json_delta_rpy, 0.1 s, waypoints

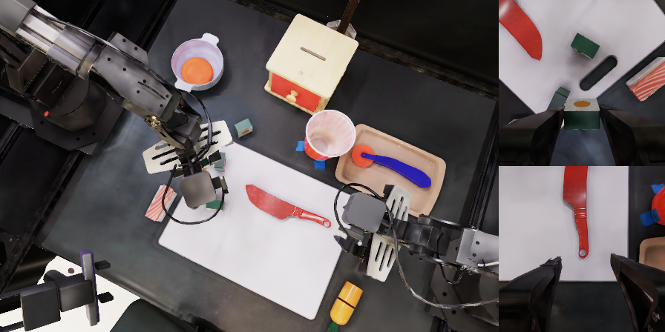R -13 -156 107, -1 53 -85, 100 4 1, 52. L -23 137 93, -11 -16 -98, -73 69 -3, 35. Camera -118 -12 717, 21 10 -97, 42 -91 0

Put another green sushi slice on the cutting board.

{"right": {"position": {"x": 0.7, "y": -0.3, "z": -0.3}, "rotation": {"roll": 0.1, "pitch": 0.1, "yaw": -0.4}, "grip": 1.00}, "left": {"position": {"x": -19.0, "y": -28.3, "z": -3.1}, "rotation": {"roll": 1.9, "pitch": 0.1, "yaw": 3.3}, "grip": 0.49}}
